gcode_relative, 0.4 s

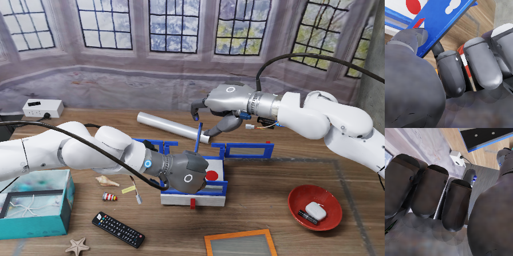R 570 -12 350, 23 35 -91, -74 -55 -40, 34, tips -50 -139 237, -46 -183 236, -17 -140 136, 2 -141 135, 18 -144 125. L 506 11 229, 79 -16 -59, -18 -98 3, 5, tips -53 156 222, -54 171 222, -28 144 137, -6 148 132, 11 151 128. Camera -40 31 918, 72 -2 -69, 0 -100 3

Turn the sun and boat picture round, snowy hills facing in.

T1 G91 G1 X-6.3 Y5.0 Z-9.6 A-11.4 B-8.5 C8.8 S37.0
T2 G91 G1 X0.0 Y0.0 Z0.0 A0.0 B0.0 C0.0 S0.0
